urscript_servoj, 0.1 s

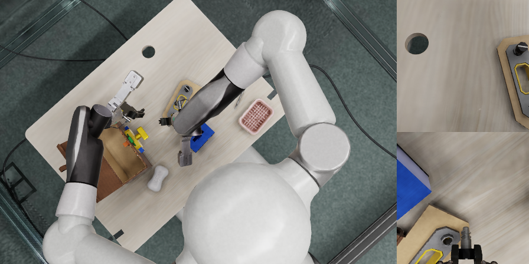R joints 79 24 -124 -103 -10 34 38, 342 -32 76, 28 16 -95, 51 81 29, 18. L joints -65 24 91 -68 -34 38 -40, 463 28 104, 6 -40 -92, -98 -19 1, 69. Camera 182 -22 1421, 5 -4 -100, -67 -74 0
servoj([1.3732, 0.4226, -2.1590, -1.7999, -0.1708, 0.5852, 0.6578]) # right
rq_move(191) # right
servoj([-1.1428, 0.4147, 1.5927, -1.1832, -0.6007, 0.6603, -0.6952]) # left
rq_move(2) # left

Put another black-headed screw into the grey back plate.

servoj([1.4127, 0.3579, -2.2488, -1.8423, -0.2810, 0.6658, 0.6788]) # right
rq_move(255) # right
rq_move(1) # left
